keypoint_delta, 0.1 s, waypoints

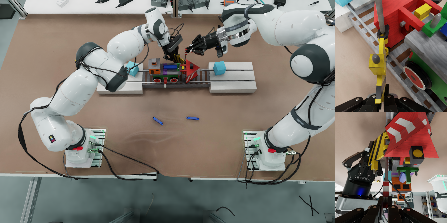R 99 916 724, -87 50 -3, 4 0 -100, 10. L 30 1086 770, 39 87 -31, -63 0 -78, 5. Camera 1157, -2 93 36, 100 2 0

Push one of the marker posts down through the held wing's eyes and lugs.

R500512501500499489499499510 L500499499503502507496502498
